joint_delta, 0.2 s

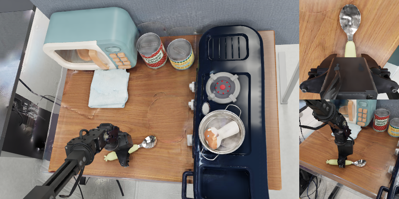R joints 5 14 39 0 36 70, 257 25 19, 1 -1 -100, -91 -41 0, 38. Camera 159 -250 741, 29 29 -91, 12 -96 -26

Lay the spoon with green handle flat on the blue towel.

R509510506502495508490
